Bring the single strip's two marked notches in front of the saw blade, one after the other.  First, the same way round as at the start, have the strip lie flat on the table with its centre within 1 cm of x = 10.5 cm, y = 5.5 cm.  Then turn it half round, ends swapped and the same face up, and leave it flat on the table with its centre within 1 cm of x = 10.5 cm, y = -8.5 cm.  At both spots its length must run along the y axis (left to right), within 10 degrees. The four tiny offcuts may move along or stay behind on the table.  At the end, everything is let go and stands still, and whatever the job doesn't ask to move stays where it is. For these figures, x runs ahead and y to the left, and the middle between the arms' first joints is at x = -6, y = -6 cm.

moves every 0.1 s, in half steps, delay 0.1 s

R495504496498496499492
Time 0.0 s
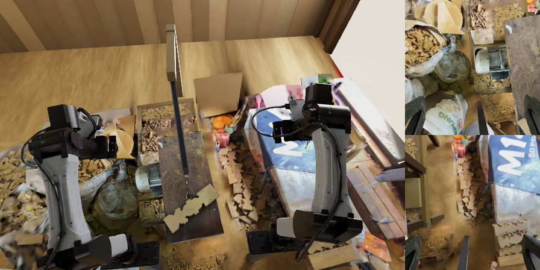C555 R568660364496590544600500509098 L412658347495588548600501509098

R489506492500490497492
R474518481498478493495
R461526468496466492500
R446528455497454488500
R441526449500450487500
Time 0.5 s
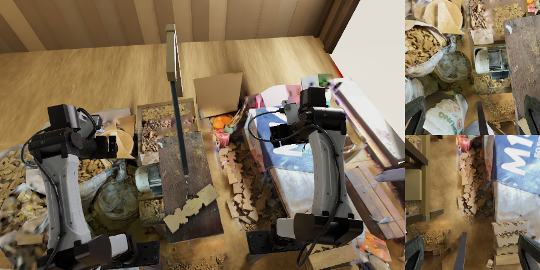C555 R564664360493591540598498522091 L412658347495588548600501509098

R438530446498446486500
R439532445498446486500
R439534445496446485500
R439536445496446485500
R462522461498462489500
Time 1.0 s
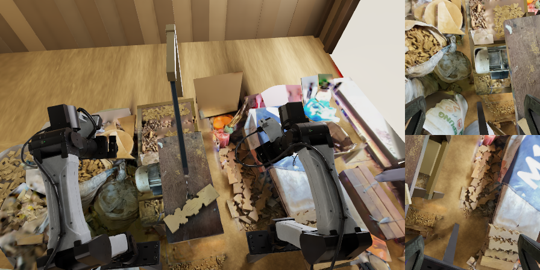C555 R549671350487593533583492555091 L412658347495588548600501509098

R462524461498464489500
R455526456498462489500
R463524460497468490500
R461524458497466490500
R458526456498464489500
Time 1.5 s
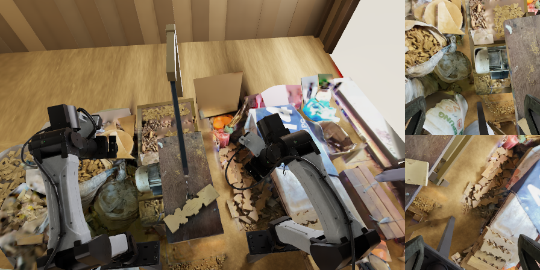C555 R539677342485595528565488575091 L412658347495588548600501509098

R463524460497470490500
R461526456497468490500
R460526457497466490500
R466524462497470490500
R461526458497470490500
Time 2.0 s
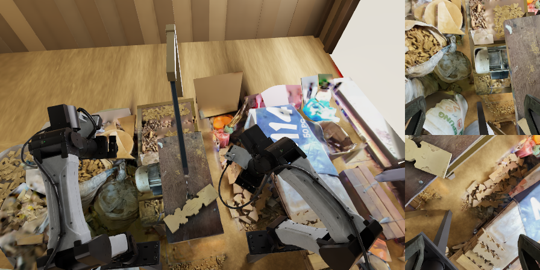C555 R530682333484596522544487589091 L412658347495588548600501509098

R457530458496468489500
R463528462496472489500
R460532463496470489500
R454534461496468489500
R462528467496474489500
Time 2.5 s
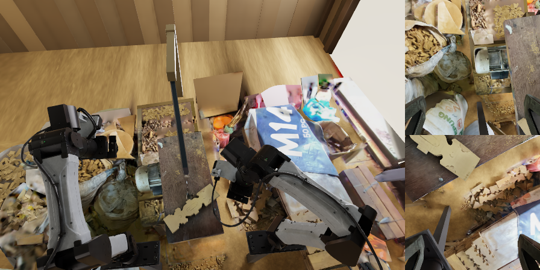C555 R521686326485597518523486596091 L412658347495588548600501509098

R456532465494470488500
R453534462494466488500
R462528467496472489500
R458532463496468489500
R453534462494462488500
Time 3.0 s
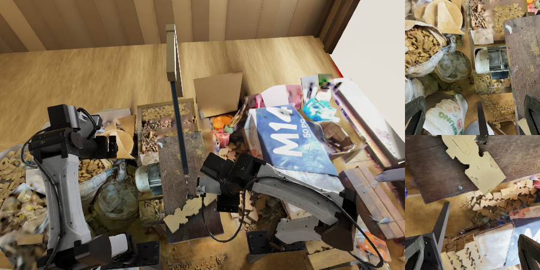C555 R510692319488599512500488599091 L412658347495588548600501509098

R464528468496468489500
R457530468494464488500
R449526464494460491500
R458520469494466491500
R450522470494462491500
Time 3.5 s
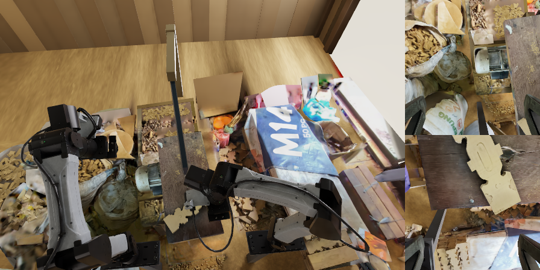C555 R501700313494600508476491597091 L412658347495588548600501509098

R444522471493458492500
R430530467493448490500
R425538467490444487500
R425538477491452488500
R425538484492462491500
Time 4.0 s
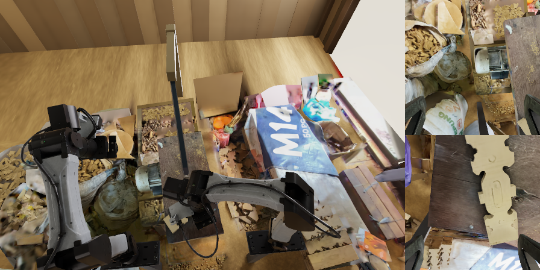C555 R488707310499600504452496588091 L412658347495588548600501509098

R434534488494470495500
R444532498492480497500
R456526505494488498500
R463522510494492498500
R470518507495494496500
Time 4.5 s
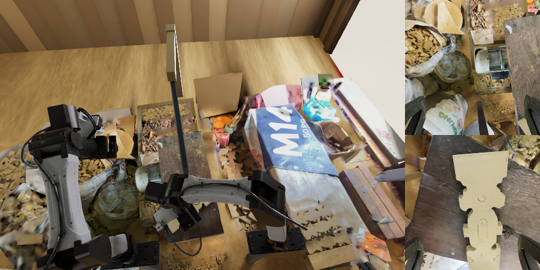C555 R476714310500600503442497581091 L412658347495588548600501509098

R477516508495496496500
R485514506495498496500
R495508504495498496500
R496506505495498496500
R495506506495498496500
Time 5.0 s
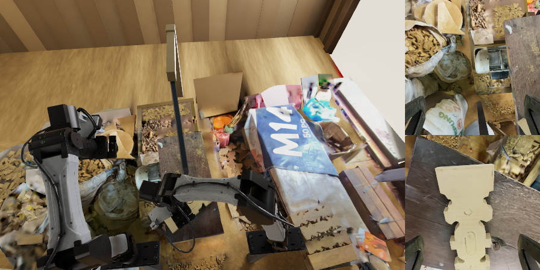C555 R472716313499600503441497581091 L412658347495588548600501509098

R494508508494500495500
R496512509494500495500
R498510506494498495500
R502506501494498495500
R502504497494498495500
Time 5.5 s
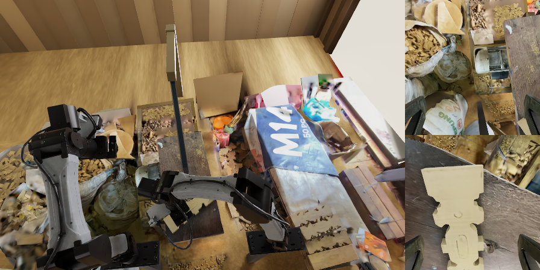C555 R470718315499600503441497581091 L412658347495588548600501509098

R504502495494498495500
R505502494494498495500
R508504493495498494500
R508502493495500494500
R509504494495500494500
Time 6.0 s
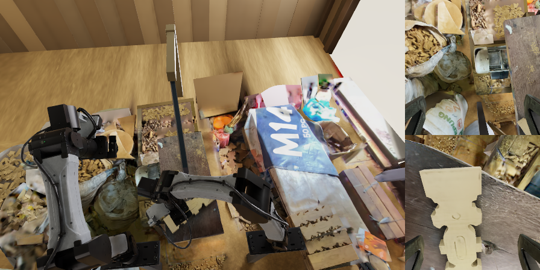C555 R469718315499600503441497581091 L412658347495588548600501509098

R509502494496500495500
R510500497
R507500498
R504500498
hold
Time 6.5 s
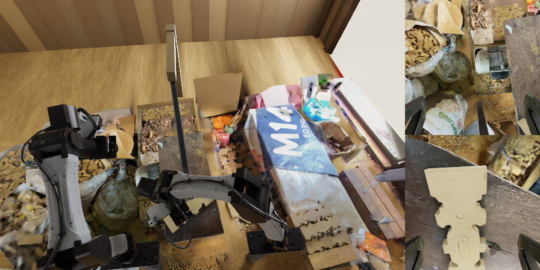C555 R470718314502600501441500581091 L412658347495588548600501509098

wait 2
R508518496500498500500
R512534491500496500500
R517544488500494500500
R511536488500494503500
R498526493502496507500
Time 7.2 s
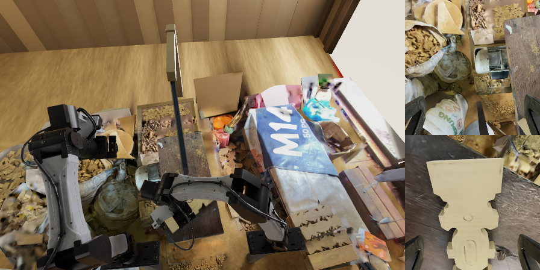C555 R475725313506600500440503580091 L412658347495588548600501509098

R490520497503496510500
R490518497503498510500
R492518497502498507500
R494518498501498506500
R494514498
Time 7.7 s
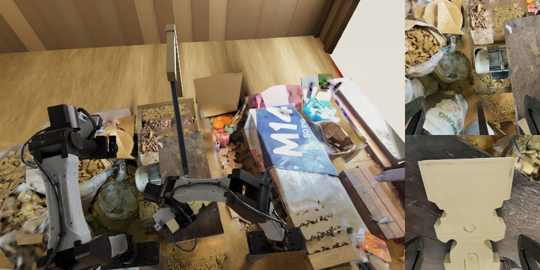C555 R474727313503600500440501580091 L412658347495588548600501509098

R495518496
R498522496
R499520494
R501518496
R501514496
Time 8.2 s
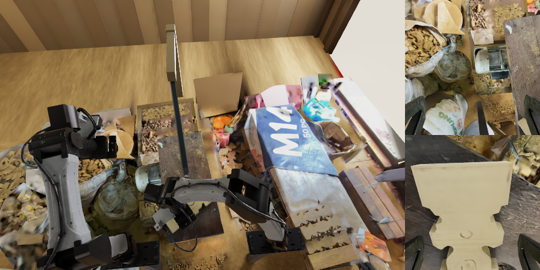C555 R473729313502600501440500580091 L412658347495588548600501509098

R501512496
R502512494
R502512494
R502510494
R500506497
